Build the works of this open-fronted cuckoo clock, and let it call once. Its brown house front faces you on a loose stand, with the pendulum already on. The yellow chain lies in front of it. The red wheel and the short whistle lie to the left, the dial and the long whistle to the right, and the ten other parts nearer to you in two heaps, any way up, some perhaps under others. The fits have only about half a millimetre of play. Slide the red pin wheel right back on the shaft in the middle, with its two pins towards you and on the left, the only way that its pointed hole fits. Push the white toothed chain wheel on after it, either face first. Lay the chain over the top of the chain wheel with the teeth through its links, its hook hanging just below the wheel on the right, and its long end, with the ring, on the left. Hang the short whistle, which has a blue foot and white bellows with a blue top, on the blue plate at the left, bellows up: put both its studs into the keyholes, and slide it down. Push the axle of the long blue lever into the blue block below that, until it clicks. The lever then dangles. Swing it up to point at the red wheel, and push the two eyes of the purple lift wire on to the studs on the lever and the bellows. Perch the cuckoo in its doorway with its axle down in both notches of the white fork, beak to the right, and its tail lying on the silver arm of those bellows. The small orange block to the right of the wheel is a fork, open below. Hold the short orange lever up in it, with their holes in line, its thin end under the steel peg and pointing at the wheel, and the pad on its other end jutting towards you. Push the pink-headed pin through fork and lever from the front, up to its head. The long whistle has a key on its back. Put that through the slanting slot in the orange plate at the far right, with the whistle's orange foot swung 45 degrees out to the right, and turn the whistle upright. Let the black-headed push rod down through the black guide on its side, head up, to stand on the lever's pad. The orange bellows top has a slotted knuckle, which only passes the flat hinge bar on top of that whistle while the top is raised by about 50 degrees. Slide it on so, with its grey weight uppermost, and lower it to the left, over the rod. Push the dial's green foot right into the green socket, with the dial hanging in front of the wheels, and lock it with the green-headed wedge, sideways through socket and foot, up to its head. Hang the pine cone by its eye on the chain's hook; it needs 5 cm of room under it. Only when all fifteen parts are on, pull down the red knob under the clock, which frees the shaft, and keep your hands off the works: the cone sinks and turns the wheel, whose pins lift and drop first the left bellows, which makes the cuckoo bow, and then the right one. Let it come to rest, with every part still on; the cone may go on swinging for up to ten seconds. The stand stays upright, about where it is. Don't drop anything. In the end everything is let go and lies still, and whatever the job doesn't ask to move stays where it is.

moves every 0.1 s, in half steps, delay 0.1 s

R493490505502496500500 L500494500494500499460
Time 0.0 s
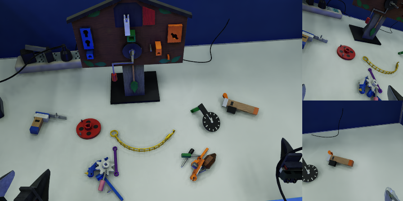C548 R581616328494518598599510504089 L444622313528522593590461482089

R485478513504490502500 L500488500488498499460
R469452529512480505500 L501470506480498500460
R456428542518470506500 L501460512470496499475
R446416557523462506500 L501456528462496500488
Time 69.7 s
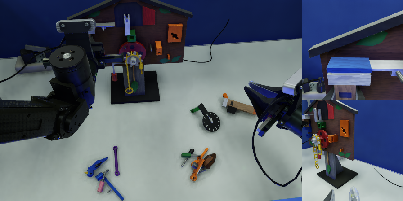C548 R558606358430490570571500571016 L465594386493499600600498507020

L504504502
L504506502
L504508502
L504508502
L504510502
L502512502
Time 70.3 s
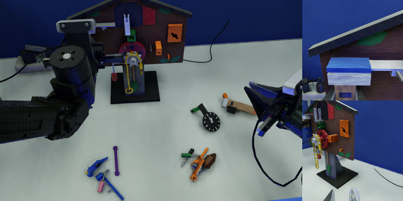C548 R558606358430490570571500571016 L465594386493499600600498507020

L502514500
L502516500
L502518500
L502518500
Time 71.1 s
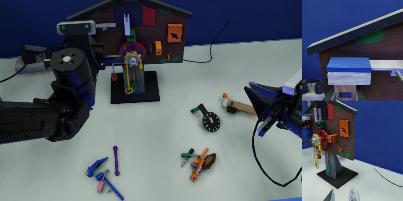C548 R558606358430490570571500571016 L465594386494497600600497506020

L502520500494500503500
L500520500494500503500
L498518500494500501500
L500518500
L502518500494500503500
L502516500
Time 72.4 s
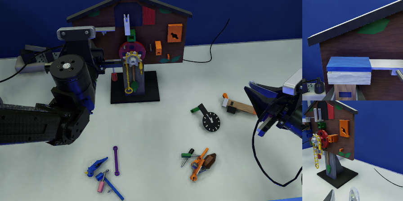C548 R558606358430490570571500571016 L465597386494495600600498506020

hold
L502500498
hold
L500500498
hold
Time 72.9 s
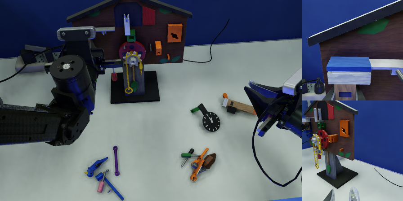C548 R558606358430490570571500571016 L465597386495495600600498505020

hold
L500502500
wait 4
L500500500500500500514
L500498500500500500508
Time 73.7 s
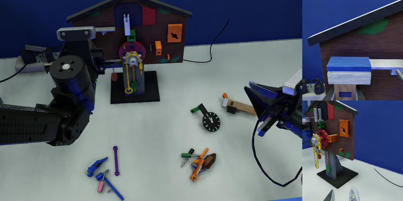C548 R558606358430490570571500571016 L465598386495496600600499505024

L500492500
L498476500508500497500
L498476500508500497500
L498474500508500497500
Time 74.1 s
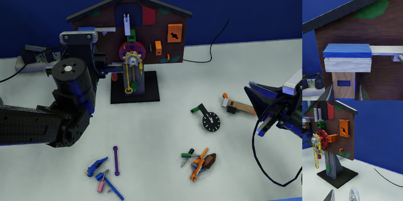C548 R558606358430490570571500571016 L465600386495498600600500505028

L498478500506500497500
L498482500506500497500
L498484500
L498490500
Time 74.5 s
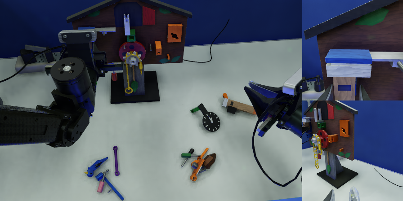C548 R558606358430490570571500571016 L465598386495496600600499505028

L500496500
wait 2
L500500496
L501500494
L504504482498500500500
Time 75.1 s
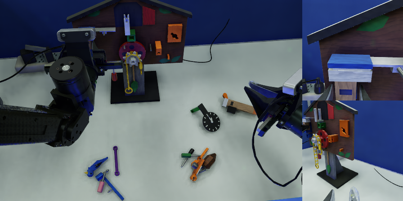C548 R558606358430490570571500571016 L464597386495494600600498505028

L509512473494500501500
L519532470484504502500
L527552471473510505500
L539582474457516508500
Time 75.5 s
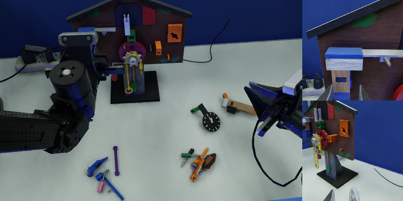C548 R558606358430490570571500571016 L468600380499501600600500502028

L549602477445520510500
L550614465437522510500
L545616454433522509500
L535608435431518509500
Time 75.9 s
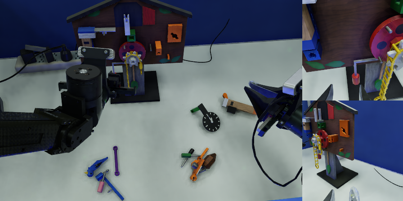C548 R558606358430490570571500571016 L476617375511537592599503487028

L528604422431516509500
L516594405431512509500
L507588394429510511500
L496572381429508511500
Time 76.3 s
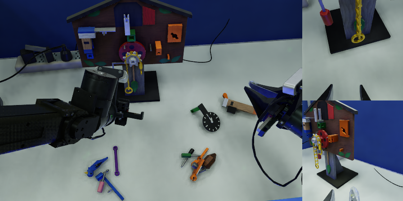C548 R558606358430490570571500571016 L481633359517572567597499477028

L489562370428506513500
L478544361428502515500
L472532356430498517500
L468516364436496518500
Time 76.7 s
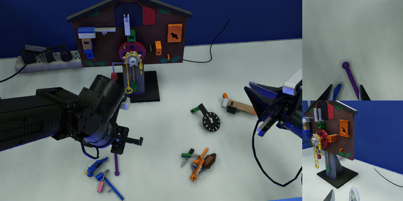C548 R558606358430490570571500571016 L479639337512594531597495475028

L466506376442496516500
L471498409458496514500
L477498433471498511500
L484500460483498508500
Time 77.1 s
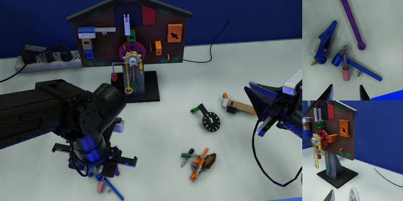C548 R558606358430490570571500571016 L475639321506600505598496478028

L488502479489498507500
L493502487493500505500
L493504489496500504500
L491506487495500506500
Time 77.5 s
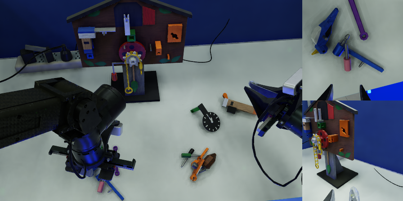C548 R558606358430490570571500571016 L475638320505600504598496479028

L491506489495500506500
L493504491496500504500
L495504493
L496504496
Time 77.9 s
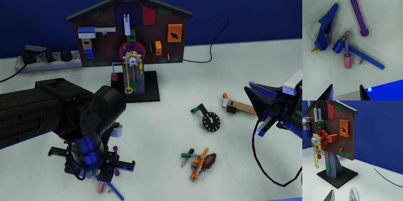C548 R558606358430490570571500571016 L474639318504600502598497479028

hold
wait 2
L500510500498500502490
L500518502496500502490
L502532504492500501495
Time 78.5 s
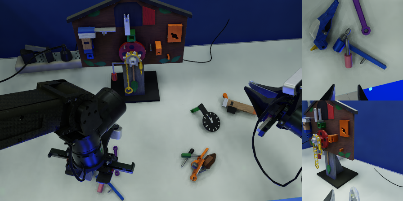C548 R558606358430490570571500571016 L474641318502600499598498479019

L503538506492500501500
L506534505494500501500
L506526505
L504520504498500500500
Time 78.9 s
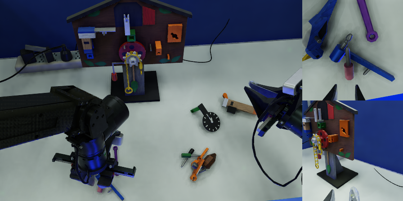C548 R558606358430490570571500571016 L474647318500600495598499480019

L504518504
L502516502
L504510502
L502512502
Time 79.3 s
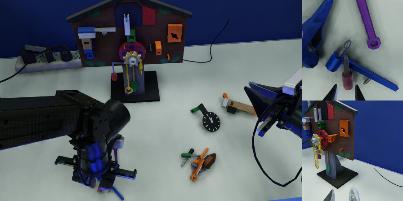C548 R558606358430490570571500571016 L474650318500600494598499481019

L502514502
L502510502
L504506502
L502504502
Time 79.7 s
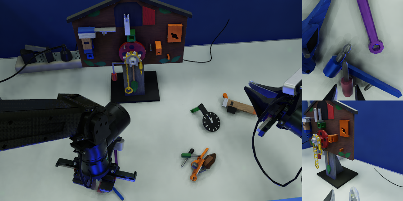C548 R558606358430490570571500571016 L474652319500600494598499481019

hold
hold
hold
hold
L502500500498500500482
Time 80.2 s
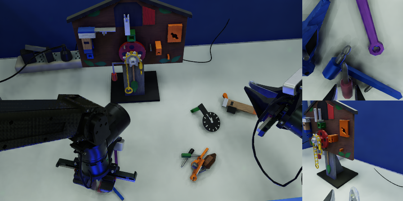C548 R558606358430490570571500571016 L474652319500600494598499481019

L502500500498500500482
L500500500500500500491
L500500500500500500491
L500500500500500500491
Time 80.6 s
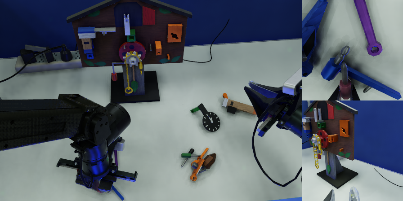C548 R558606358430490570571500571016 L474653319500600493598498481010

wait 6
L500496500
L500494500
L500482500
L500472502
L504454502
L506442501
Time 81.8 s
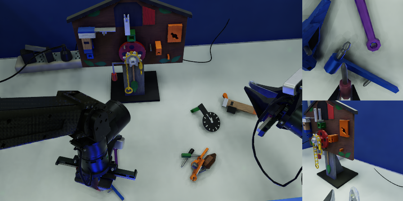C548 R558606358430490570571500571016 L474648319500600493598498481010

L526442499
L543448496
L561470496
L569492495
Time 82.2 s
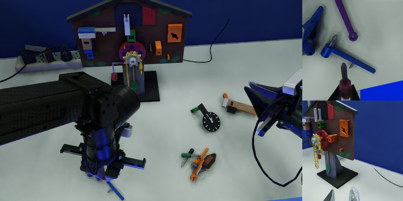C548 R558606358430490570571500571016 L482639319501600494598498479010

L557500494
L547514497
L542524498
L532522499
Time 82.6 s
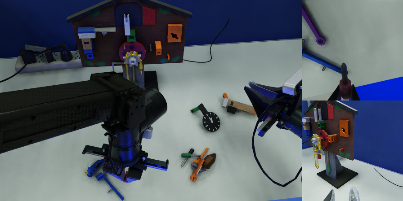C548 R558606358430490570571500571016 L492642318500600492598499479010

L520522502
L510524505
L506528503
L504520500
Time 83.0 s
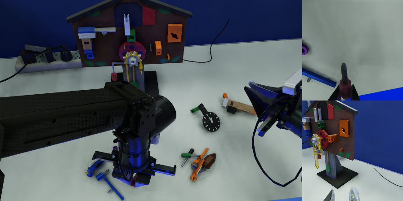C548 R558606358430490570571500571016 L494647318500600493598499480010

L504516500
L504516500
L502516500
L502516500
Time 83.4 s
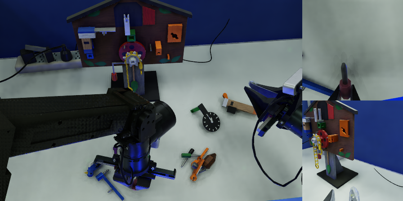C548 R558606358430490570571500571016 L494650318500600493598498480010

L502512500
L502512500
L502508502
L502506502
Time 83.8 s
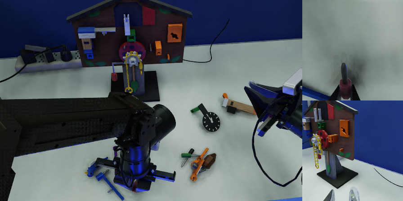C548 R558606358430490570571500571016 L495652318500600493598498480010

hold
hold
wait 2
L500500500500500500514
L500500500500500500509
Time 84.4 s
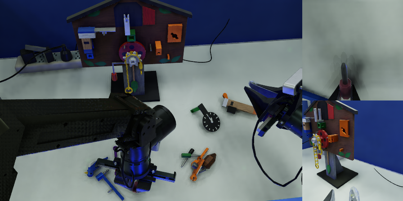C548 R558606358430490570571500571016 L495652319500600493598498480012

L500500500500500500505
hold
hold
hold
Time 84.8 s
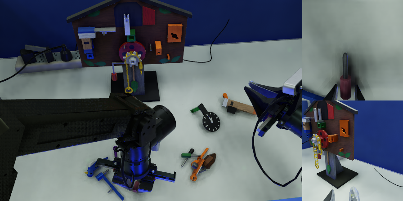C548 R558606358430490570571500571016 L495652319500600493598498480018

L502496500
L502490500
R489504507494500501500 L502476502
R480510516490498503500 L502462502
R457520530477498506500 L501458514503496492500
R436530540469498507500 L502458524506494484500
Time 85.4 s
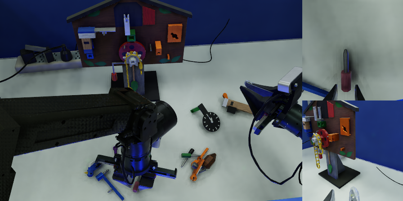C548 R554608361429493570570505572016 L495648320501600494598498480018

R414546539457498506500 L501476554513488471500
R400556536453498503500 L500492578520484460500
R393560523452500495500 L492500602529484449500
R390562511453500491500 L486498615538484444500
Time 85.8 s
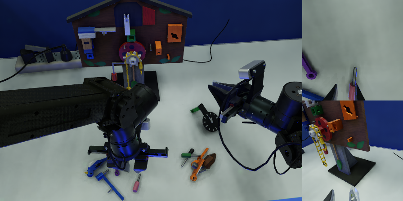C548 R534616367427511568568525569016 L492647332522597505597478491018

R392562493455498485500 L474484620548486445500
R394564479458498482500 L464470619554490447500
R397560463462498476500 L447452609559492454500
R402558452465498472500 L436440600565494458500
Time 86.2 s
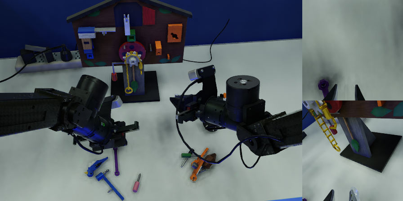C548 R512627364428536559569535563016 L481646352549580534587451492018

R410554437469496469500 L423426581570496467500
R415552427473496467500 L415416568575498473500
R424546416478496462500 L407406545578500482500
R431540407482494460500 L403400526580500488500
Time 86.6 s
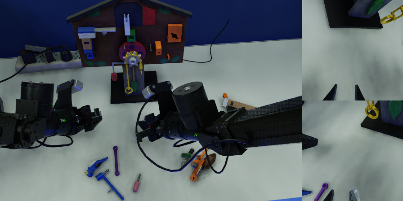C548 R493635350436560548573530561016 L463636362558550564578442475018

R446532398488494457500 L406396498581502498500
R455528391491492453500 L409396481582502506500
R470518398496492455500 L418398458579502516500
R483512408500492460500 L426402440578502524500
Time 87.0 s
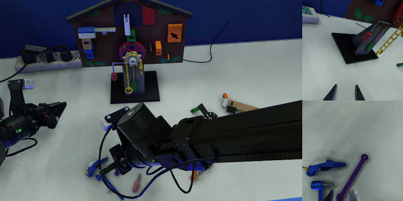C548 R481639329451578539574513566016 L444621358555517581579459455018

R496506437503494470500 L443412432570502527500
R502500460504498478500 L457424431563500531500
R506498484503500488500 L475444445548500525500
R504498496 L488460461534502522500
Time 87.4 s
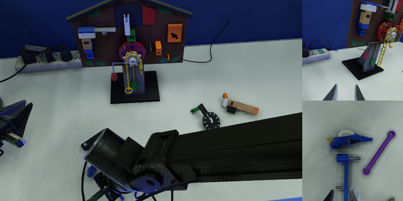C548 R480639320462584539572501569016 L434610346554495584584489446018

L496474479519502512500
R502498502 L501484490511502507500
R502498504 L502490496506500505500
L502492498506500505500
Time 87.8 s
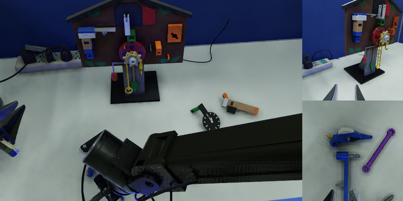C548 R480640320463584539572500569016 L433608343555492583583496445018

L500494500
L500494500
L500496500
hold
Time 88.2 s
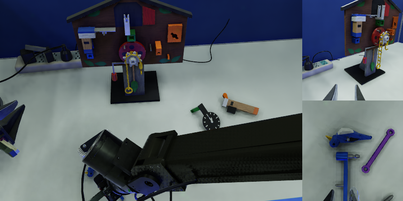C548 R480639320463584539572500569016 L433607343555492583583498445018

hold
hold
hold
R496508502
R493514505
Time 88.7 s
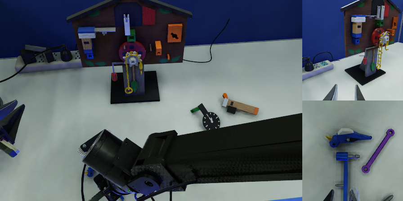C548 R480640320463584539572500569016 L433607343555491583583499445018

R487526513
R482528516
R482524514500502504500
R485518511
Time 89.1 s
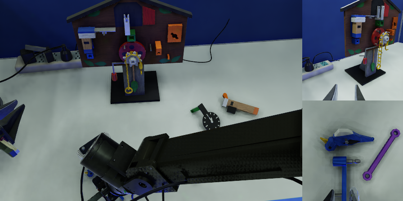C548 R478645322464585540573499568016 L433607343555491583583499445018

R485514509
R487512507
R489512505
R490508503
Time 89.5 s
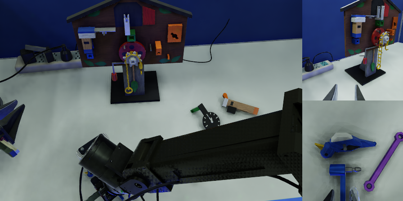C548 R477648324464584540574500568016 L433607343555491583583499445018

R490508503
R489508505
R492506503
R494504501
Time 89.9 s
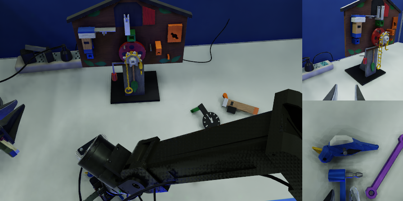C548 R476650325464584540574500567016 L433607343555491583583499445018

R492500499
R494500499
R496500500
R496500500
R496500500
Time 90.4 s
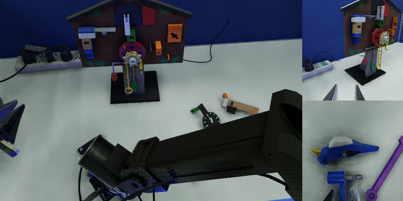C548 R475650325463584540574500568016 L433607343555491583583499445018

hold
hold
R500500500500500500485
R500500500500500500485
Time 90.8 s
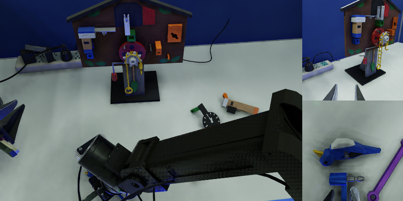C548 R475650325462584539573501568006 L433607343555491583583499445018

hold
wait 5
R500498500 L500500500500500500505
R500494500 L500500500500500500505
R500482498
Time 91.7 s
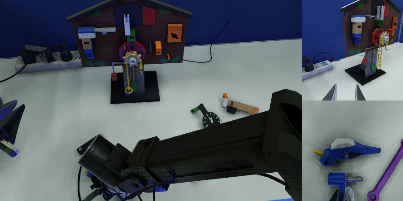C548 R475650325462584539573501568005 L433607343555491583583499445022

R500470500
R498448502500500502496 L505500513494500495500
R495432506499502506496 L510500525489502491500
R492438517498504518496 L523506551474502481500
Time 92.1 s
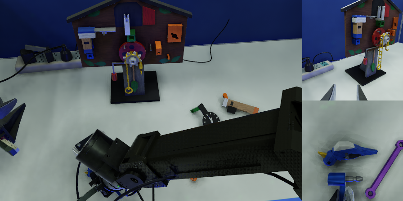C548 R474643325462584539573501568005 L434607345556492583583497444022

R489452529495506528496 L535510568462502476500
R487468549496506544496 L553516576448500473500
R482476558496506558496 L567518575440500474500
R489466565501506566496 L581520558438500480500
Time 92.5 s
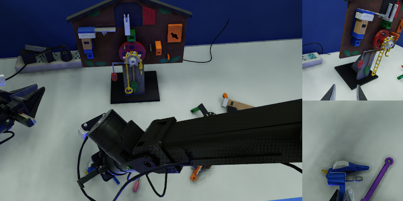C548 R475640333446575539574520565005 L444607360558506581579470446022

R496452564505504571496 L588520543435500485500
R508432557511498571496 L595518520435500491500
R521422548517496570496 L596512502436500498500
R539412532523492567496 L593510473437498504500
